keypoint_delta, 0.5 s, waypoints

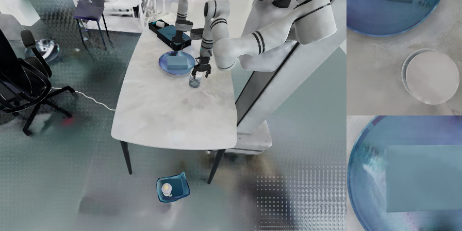R 43 617 969, -8 100 -1, -100 -8 -1, 63. L 165 575 646, 1 100 0, 99 -1 16, 64. Camera 700, 2 83 55, 100 -2 0

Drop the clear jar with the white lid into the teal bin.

R500500500504500500496500500 L493517520506500502497501501
